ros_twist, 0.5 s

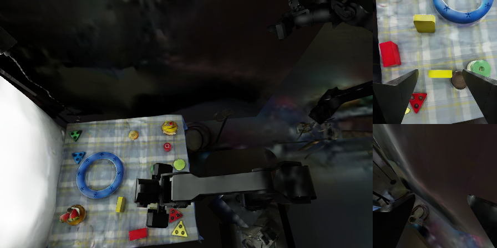R 354 -251 277, 77 0 -64, 0 -100 1, 86. L 236 492 83, 32 29 -90, 68 -74 0, 73. Camera 110 460 817, 30 -29 -91, -69 -72 0

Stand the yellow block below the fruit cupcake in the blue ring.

right_twist: {linear: {x: 0.000, y: 0.000, z: 0.000}, angular: {x: 0.00, y: 0.00, z: 0.00}}
right_gripper: {position: 0.086}
left_twist: {linear: {x: 0.000, y: -0.002, z: -0.087}, angular: {x: 0.04, y: -0.05, z: 0.00}}
left_gripper: {position: 0.074}
